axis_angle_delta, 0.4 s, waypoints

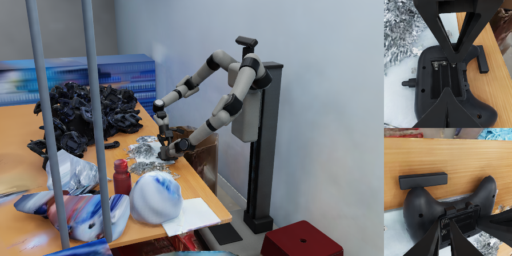R 419 -68 39, 0 40 -92, -2 92 40, 11. L 432 -11 37, -5 -84 -54, -100 7 -2, 0. Camera 933 1689 832, -33 -88 -34, -94 35 0

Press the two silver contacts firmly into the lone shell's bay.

right position: 0.1 0.2 0.9; rotation: -1.00 0.03 -0.02 4.2; gripper: 1.0
left position: -0.1 0.2 -0.2; rotation: 0.88 0.16 -0.45 0.6
